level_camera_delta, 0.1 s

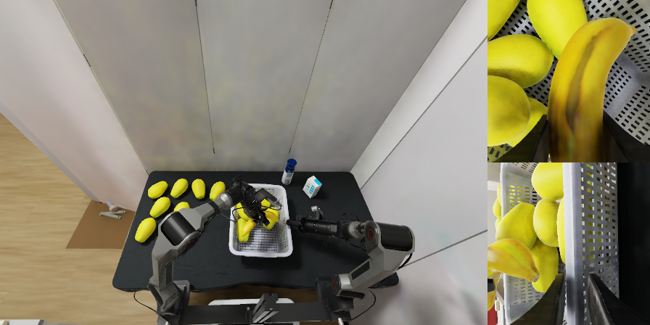R 227 873 391, -77 52 36, 55 83 -2, 14. L 78 831 392, 28 96 -1, 64 -19 -74, 35. Camera 977, 2 76 64, 100 -3 0

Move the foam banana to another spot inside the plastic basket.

R501502500499501499491 L508520471506525503483
